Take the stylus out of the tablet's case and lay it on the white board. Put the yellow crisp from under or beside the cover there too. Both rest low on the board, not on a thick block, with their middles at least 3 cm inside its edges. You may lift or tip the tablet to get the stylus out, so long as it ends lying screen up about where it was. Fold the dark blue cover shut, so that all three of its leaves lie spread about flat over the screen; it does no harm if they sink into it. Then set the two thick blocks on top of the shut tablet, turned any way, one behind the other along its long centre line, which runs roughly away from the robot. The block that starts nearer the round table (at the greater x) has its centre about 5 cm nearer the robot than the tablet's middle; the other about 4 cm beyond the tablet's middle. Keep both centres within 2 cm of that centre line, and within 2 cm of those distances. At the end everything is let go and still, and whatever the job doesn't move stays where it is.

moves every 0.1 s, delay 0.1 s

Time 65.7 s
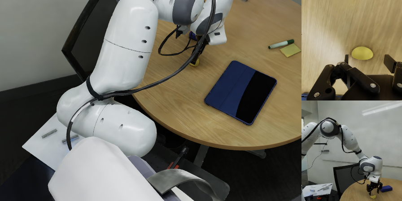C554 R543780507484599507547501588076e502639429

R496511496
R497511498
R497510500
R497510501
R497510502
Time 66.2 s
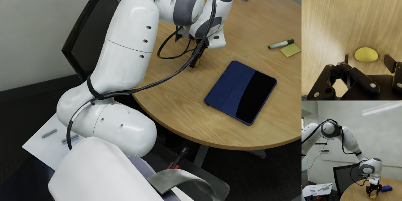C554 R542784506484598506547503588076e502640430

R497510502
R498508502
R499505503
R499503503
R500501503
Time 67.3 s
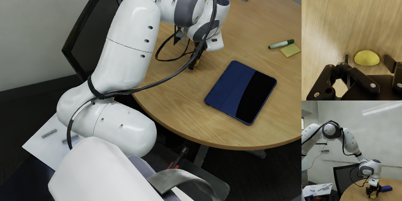C554 R541786506484599507547501588076e503642431

R500499498
R500499498
R499499498
R499499498
R499499498
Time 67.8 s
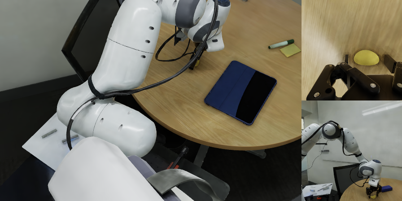C554 R541787507484598508547500588076e503642431

R499499498500503500500
R499498498500505500500
R499498498500505500494
R499498497499504500494
R499498497499503500492
R498498497
R498498497499503500493
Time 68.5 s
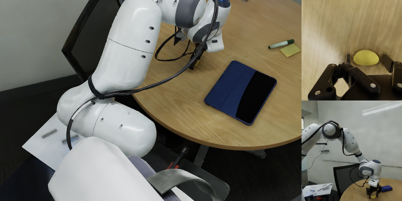C554 R541787507484598509549500587066e503642431

R498498498
R498498498499503500494
R499498498
R499498498499502499495
R499497498
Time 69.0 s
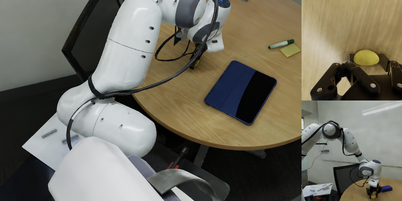C554 R541787507484598509549500587059e503642431

R498497498499502499460
R498498497499502500460
R497498496499502500460
R497499495498502500460
R497499495498502500460
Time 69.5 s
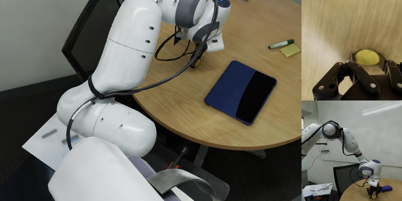C554 R542786507485598510549499587050e503642430

R497499495498502500460
R497499495
R497499495
R497499495
R497499495
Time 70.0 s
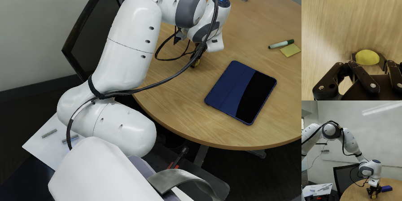C554 R542786507485598510550499586050e503641430

R496487495
R496475496
R495463496
R496454496
R487455489
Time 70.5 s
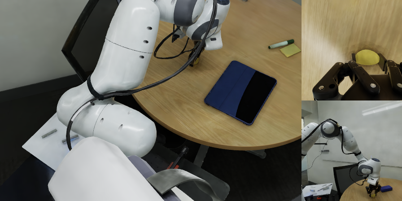C554 R540781507484598509551500586050e501637428

R478460483
R476471481
R478480482
R485486486
R491490490
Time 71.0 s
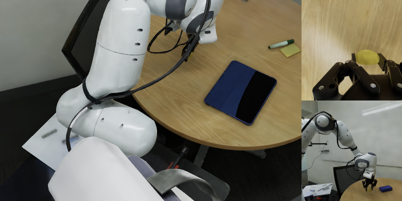C554 R531771501483598508551501586050e496629422

R496492494
R498493496
R498492498
R497492499
R497492500
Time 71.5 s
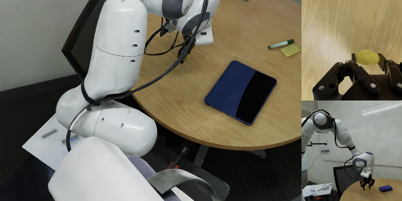C554 R529770499483598507551502586050e494626420

R499492501
R501493502
R503494503
R504495504
R505495505
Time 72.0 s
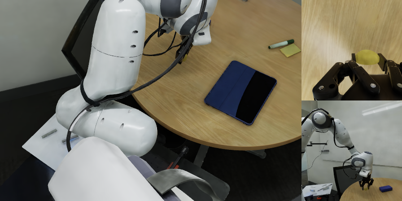C554 R527769498484598508551502586050e493625419

R504496504
R503497503
R503498502
R503498501
R503498501
R502499501
R502499501
R502499501
R502499501
R502499501
R502499501
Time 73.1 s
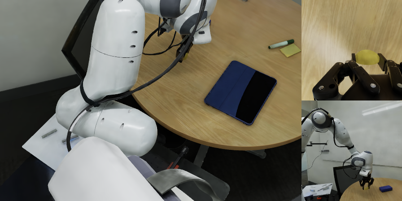C554 R528769498485598509551501586050e493625419

hold
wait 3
R488499492500495501490
R476497483499489501490
R465495474499484501490
R469495477499487501490
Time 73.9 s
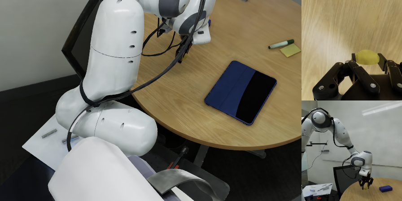C554 R524768496485599506545501589050e492623418

R467493474499486502490
R466492472500484502490
R461492467499481502490
R470493474500485502490
R468492473500485501490
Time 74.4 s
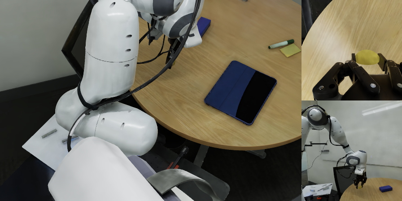C554 R513767487483598501529504596050e488619413

R466492472500484502490
R462492468499482502490
R470493474499486501490
R469493473499485501490
R467492472499483502490
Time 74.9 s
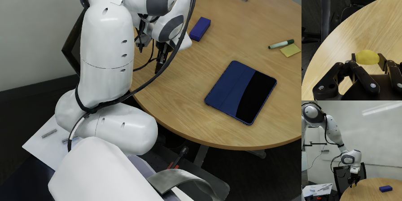C554 R502765479482598497514506599050e484615407

R462492468499481502490
R470493474499485502490
R469492473499485502490
R467491471499484502490
R463491468498481502490
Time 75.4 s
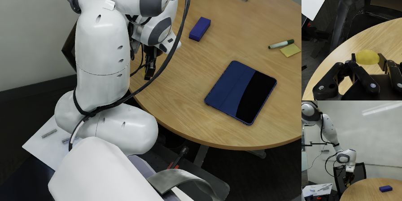C554 R491764471482598493496507600050e479611402

R471492474499485502490
R469492473499485502490
R467493472499484502490
R462493468498482502490
R470494475498485502490
